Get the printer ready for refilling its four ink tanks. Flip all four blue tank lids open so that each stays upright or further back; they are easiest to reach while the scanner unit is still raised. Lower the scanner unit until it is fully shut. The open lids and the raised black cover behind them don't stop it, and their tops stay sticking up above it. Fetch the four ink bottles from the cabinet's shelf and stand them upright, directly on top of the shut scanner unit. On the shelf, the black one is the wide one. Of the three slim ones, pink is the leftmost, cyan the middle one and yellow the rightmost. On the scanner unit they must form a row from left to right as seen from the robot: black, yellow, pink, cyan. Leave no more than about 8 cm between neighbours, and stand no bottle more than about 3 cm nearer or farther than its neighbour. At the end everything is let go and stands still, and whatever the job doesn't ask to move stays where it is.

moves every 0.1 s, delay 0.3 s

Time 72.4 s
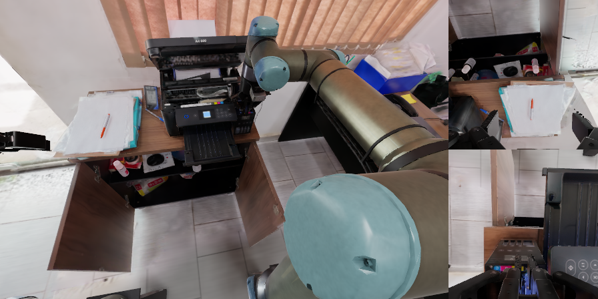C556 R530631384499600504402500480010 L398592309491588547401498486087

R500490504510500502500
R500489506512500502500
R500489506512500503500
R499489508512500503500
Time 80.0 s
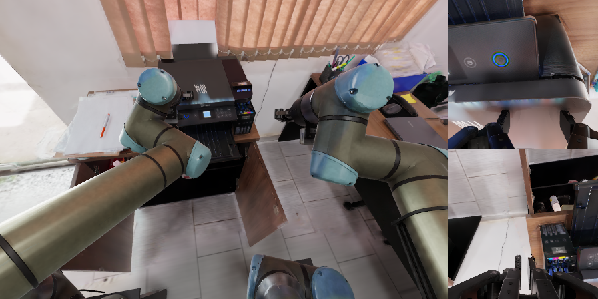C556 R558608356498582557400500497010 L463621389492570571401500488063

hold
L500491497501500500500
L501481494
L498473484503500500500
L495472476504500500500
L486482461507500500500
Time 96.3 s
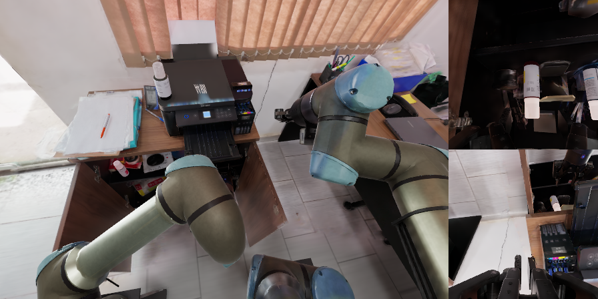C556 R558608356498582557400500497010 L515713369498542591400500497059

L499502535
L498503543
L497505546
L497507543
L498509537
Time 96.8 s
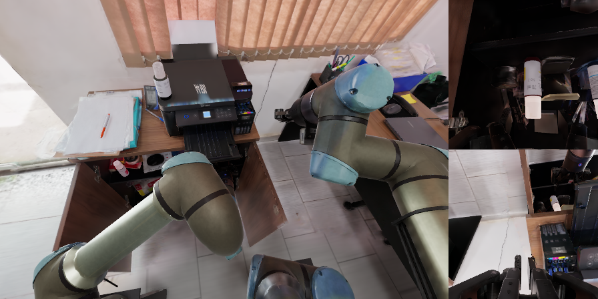C556 R558608356498582557400500497010 L515713377498542591400500497059

L498510533
L498511530
L498510529
L499509525
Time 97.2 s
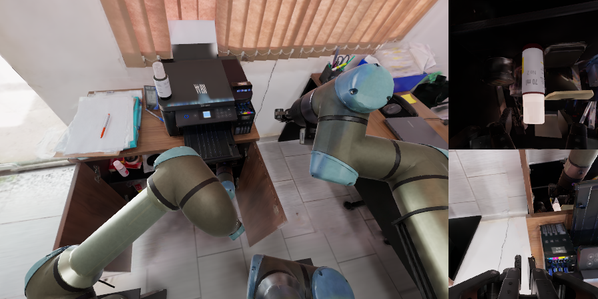C556 R558608356498582557400500497010 L515715392498542591400500497059

L499508522
L498506513
L498503506
hold
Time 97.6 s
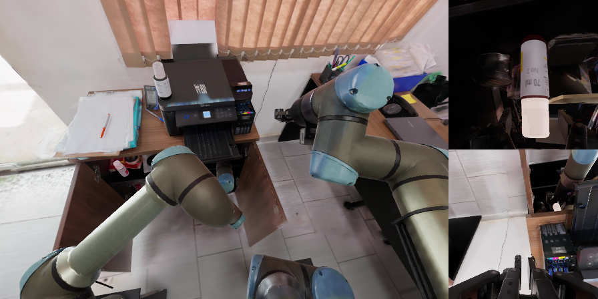C556 R558608356498582557400500497010 L515718402498542591400500497059

hold
L499501500500500500460
L499501500500500500460
L500501500500500500460
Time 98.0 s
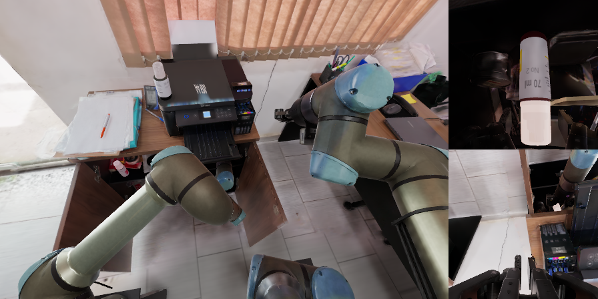C556 R558608356498582557400500497010 L514719405498542591400500497059

L500500500500500500460
L500500500500500500466
L500500500500500500466
L500500500500500500466
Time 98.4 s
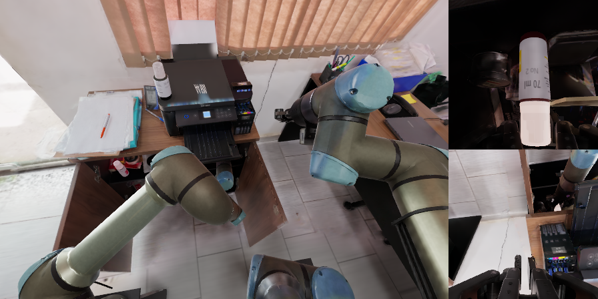C556 R558608356498582557400500497010 L514719405498542591400500497034

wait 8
L500493496
L500485491
L501482477
L503483467
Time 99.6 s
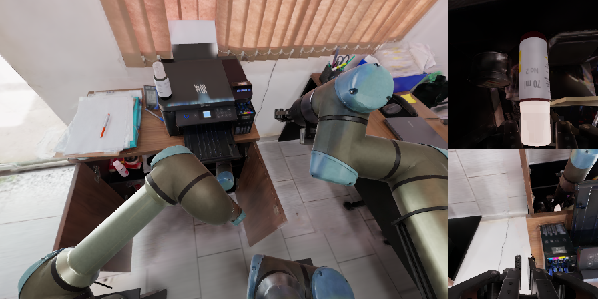C556 R558608356498582557400500497010 L514719405498542591400500497034

L502485449
L501484439
L489484435
L478484439500499500490
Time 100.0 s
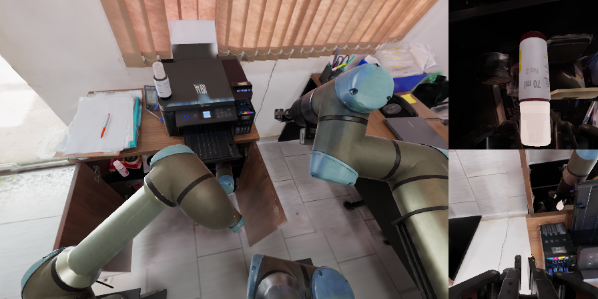C556 R558608356498582557400500497010 L514715395497543590400500497034

L458486450500498500490
L448487457500497500490
L436489466501497499490
L434489469501497499490
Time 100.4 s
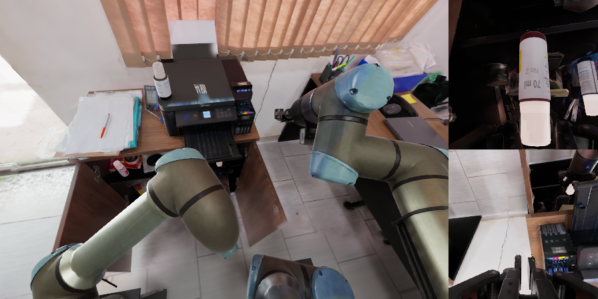C556 R558608356498582557400500497010 L508710373497543590400499496034

L432490471501497499490
L431492471500497500490
L432489472500497500490
L433486472500497500490
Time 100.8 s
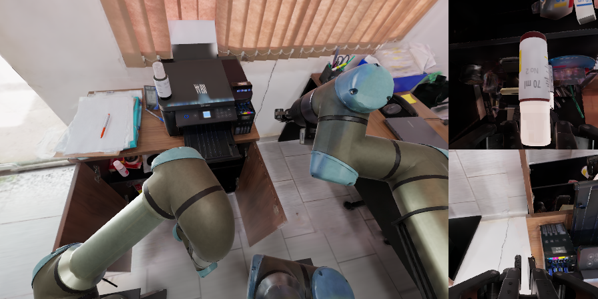C556 R558608356498582557400500497010 L485706360494542590400500493034

L439473474
L445463476500498500490
L459446483
L470437488500498500490
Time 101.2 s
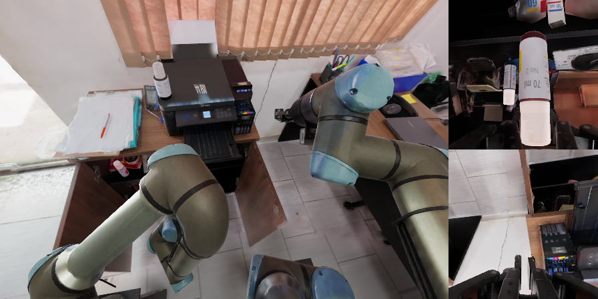C556 R558608356498582557400500497010 L460702350490542590401500489034

L484428494
L492426497
L498423499
L500423500
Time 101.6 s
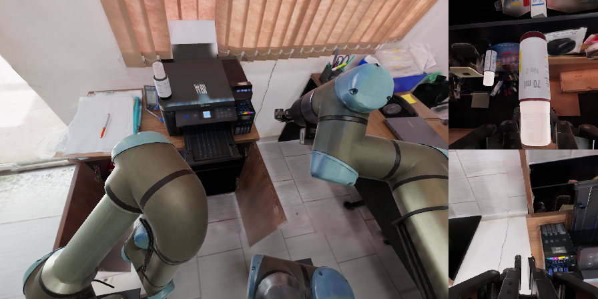C556 R558608356498582557400500497010 L446683344488542590401500487034

L500423500
L501423500
L500423500
L500422500
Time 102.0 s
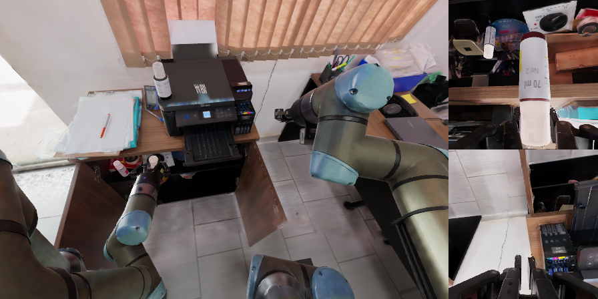C556 R558608356498582557400500497010 L445656343488543590401499487034

L504423502
L507424504
L517427510
L525429513
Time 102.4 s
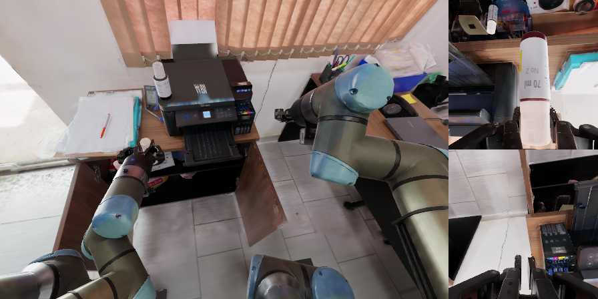C556 R558608356498582557400500497010 L445628343488542590401499487034

L538439521
L546447525
L551462532
L551471535
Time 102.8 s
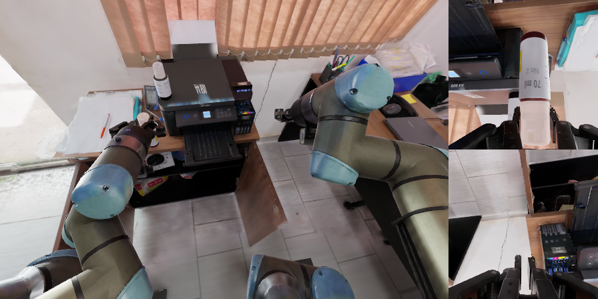C556 R558608356498582557400500497010 L451602347488542590401500486034

L539483545
L528488553
L509495565
L500499571
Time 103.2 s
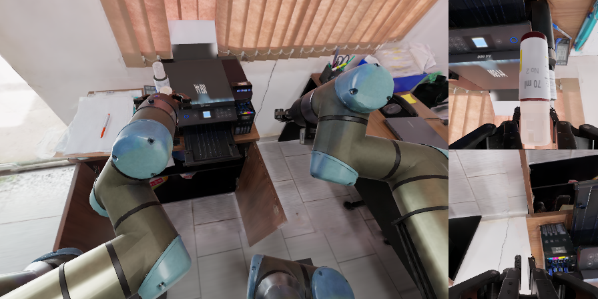C556 R558608356498582557400500497010 L469588359488542590401500487034

L492503568
L492503560
L494508542
L496513530
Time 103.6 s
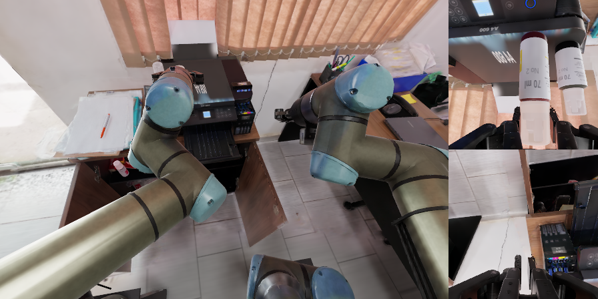C556 R558608356498582557400500497010 L473587382488542590401500487034

L498517514
L499515507
L500508501
L500503500
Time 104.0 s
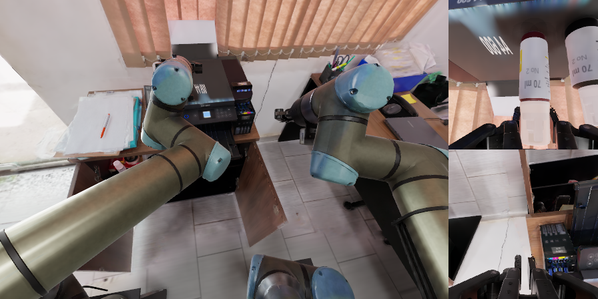C556 R558608356498582557400500497010 L471591397488542590401500487034

hold
hold
L500499500500500500520
L500499500500500500520
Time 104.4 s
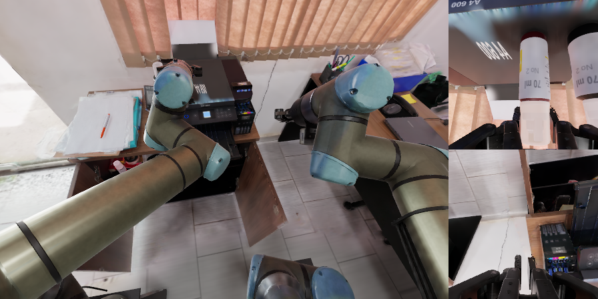C556 R558608356498582557400500497010 L471594398488542590401500487034

L500499500500500500520
L500499500500500500515
hold
hold
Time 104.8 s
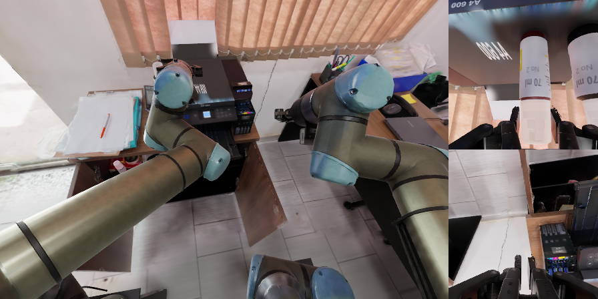C556 R558608356498582557400500497010 L471594398488542590401500487045

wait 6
L501499490
L503498481
L506498462
L508498451
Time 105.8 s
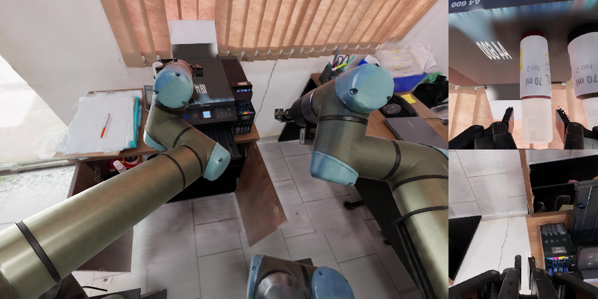C556 R558608356498582557400500497010 L471594398488542590401500487053

L507499436
L505501431
L494508433
L485514440
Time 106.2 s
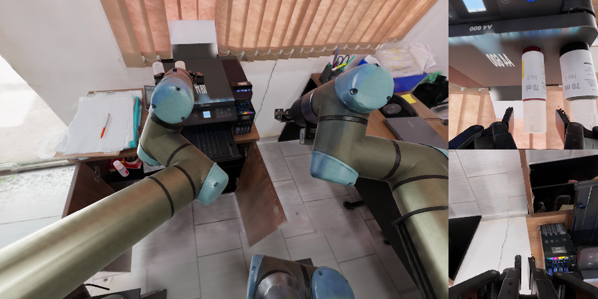C556 R558608356498582557400500497010 L472593384488542590401500486053

L469525452
L460531459
L454543467500500500506
L455549470500500500506
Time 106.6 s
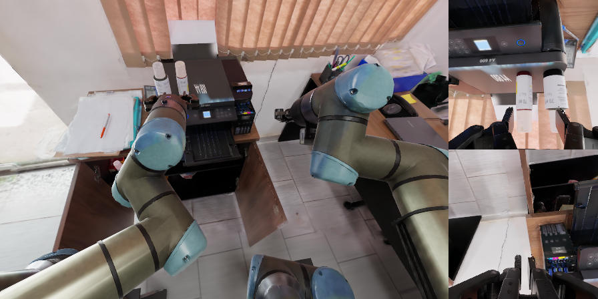C556 R558608356498582557400500497010 L469596361488542590401500487053

L462559477500500500507
L467563480
L477570486
L483572489
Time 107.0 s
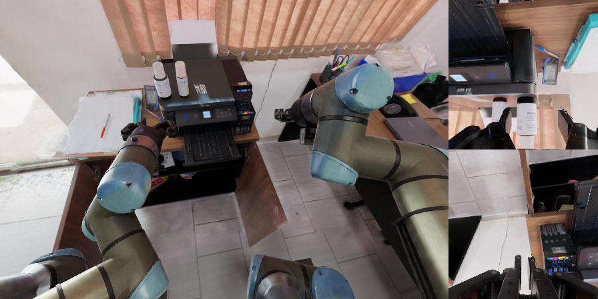C556 R558608356498582557400500497010 L454611348488542590401500487059

L492575495
L495575497
L498577499
L498576499
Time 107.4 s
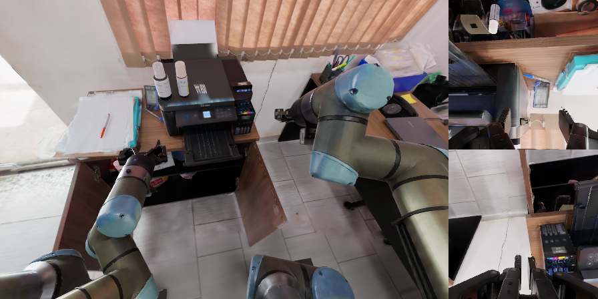C556 R558608356498582557400500497010 L445636344488542590401500487061

L499576499
L499576499
L494575499500498500500
L489574499500496500500
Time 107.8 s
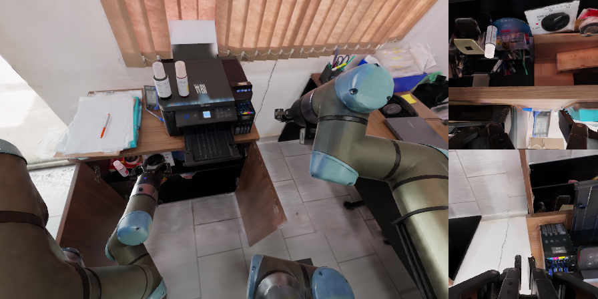C556 R558608356498582557400500497010 L445663343488542590401500487061

L475567497500490500500
L466561497500486501500
L453546496500481500500
L447537495500479500500
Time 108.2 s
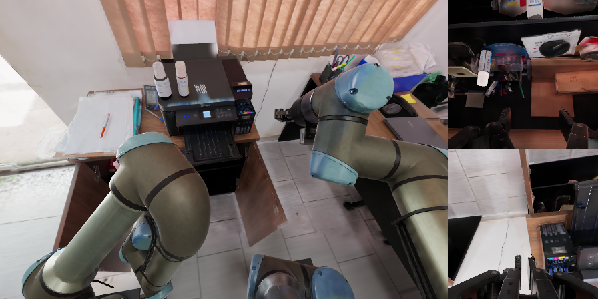C556 R558608356498582557400500497010 L442690343485542589401500483061

L441524494500477500500
L441519494500476500500
L446513495500478500500
L453511496500481500500
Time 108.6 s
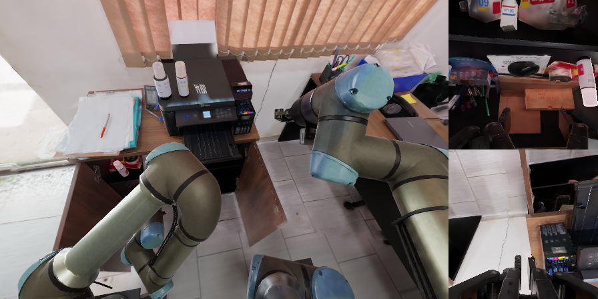C556 R558608356498582557400500497010 L426707342464542583408500461061

L467507497500487500500
L476505498500490500500
L489502499500495500500
L495501500
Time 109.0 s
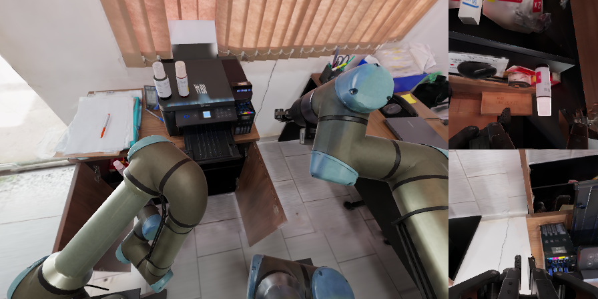C556 R558608356498582557400500497010 L407712340444542571422500438061

hold
hold
L495504506
L490508512
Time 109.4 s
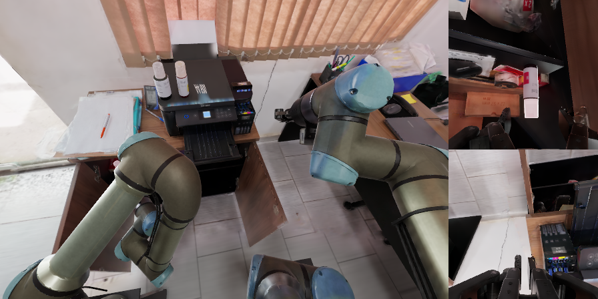C556 R558608356498582557400500497010 L402713340439542567426500433061

L480517522
L474521527
L470524531
L471523531
L474520528
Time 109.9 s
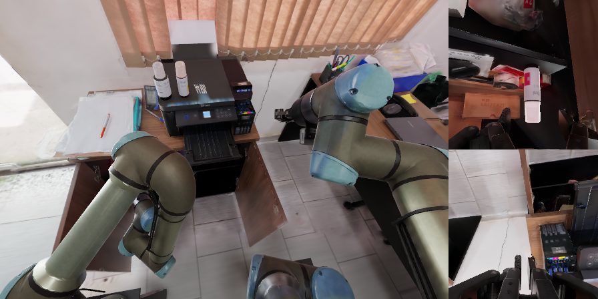C556 R558608356498582557400500497010 L398716345439542567426500433061

L475517526
L478514523
L479512522
L481511520
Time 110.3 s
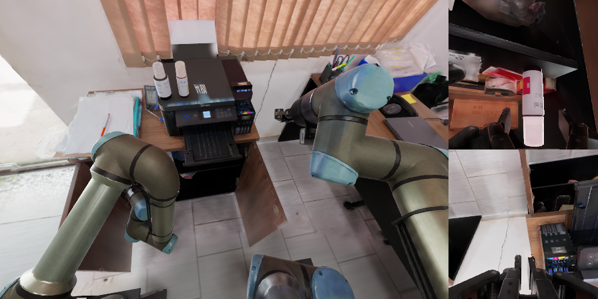C556 R558608356498582557400500497010 L388724356439542567426500433061

L481511519
L484510516
L486508514
L492505507
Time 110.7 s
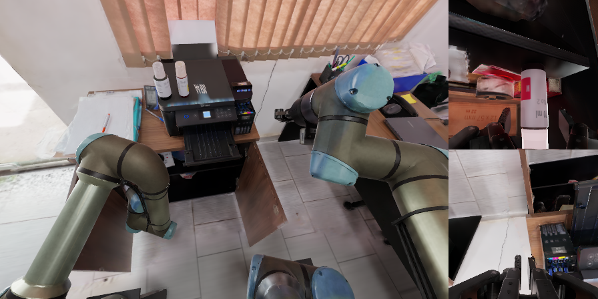C556 R558608356498582557400500497010 L381728365439542567426500433061

L496503503
L500502499
L500502499
L500502499
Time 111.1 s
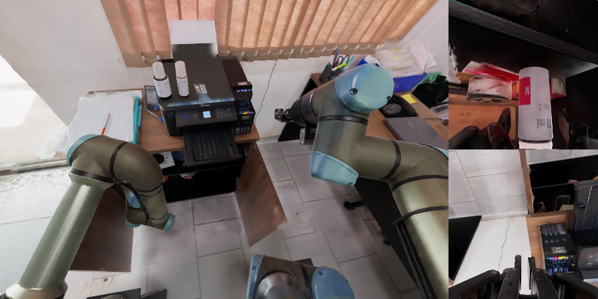C556 R558608356498582557400500497010 L376730369439542567426500433061

L500502499
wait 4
L500500500500500500460
L500500500500500500460
L500500500500500500460
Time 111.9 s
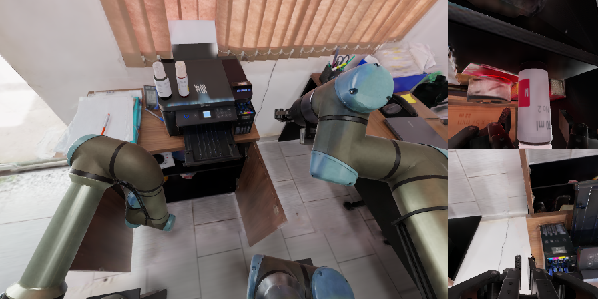C556 R558608356498582557400500497010 L376730369439542567426500433061

L500500500500500500460
L500500500500500500462
L500500500500500500463
L500500500500500500463
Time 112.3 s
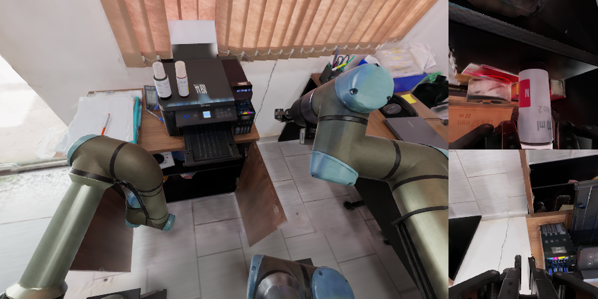C556 R558608356498582557400500497010 L376730369439542567426500433037

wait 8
L503492497
L506485494
L516481483
L523485475
